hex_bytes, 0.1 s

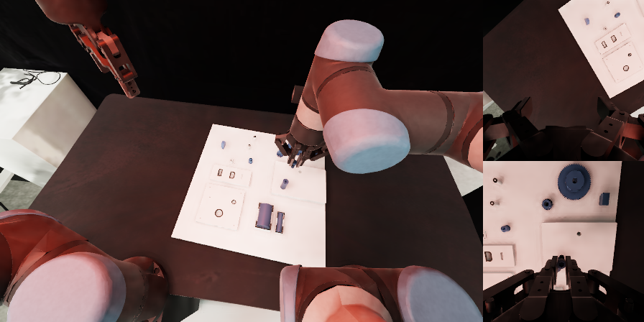R 145 431 267, 0 100 -1, 98 0 -21, 11. L -214 239 314, -1 100 2, 71 2 -70, 85. Camera 548, 2 85 52, 100 -2 0

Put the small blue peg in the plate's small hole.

7FB7F5809800800800FEF800800800800800800004
